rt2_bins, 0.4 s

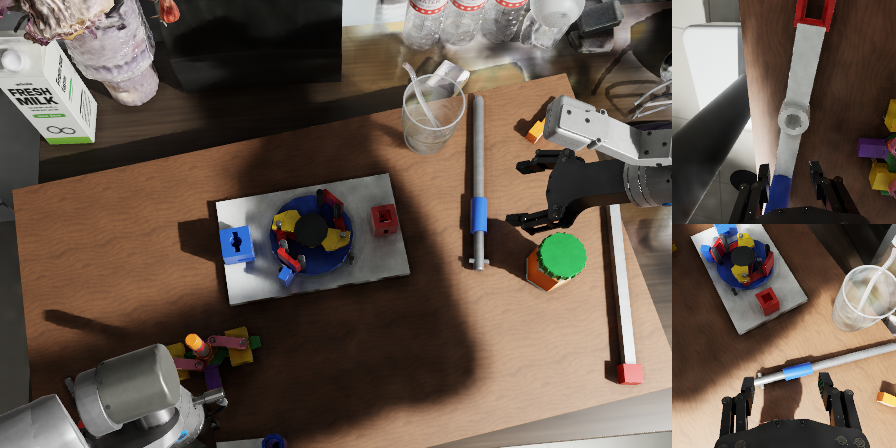R 420 -267 237, 31 59 -74, 88 -47 0, 61. L 228 154 139, -17 -10 -98, 98 6 -18, 39. Camera 169 19 1042, 31 -7 -95, -23 -97 0

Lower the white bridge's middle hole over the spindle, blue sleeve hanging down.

0 128 128 128 128 128 128 35 124 121 117 186 100 89 114
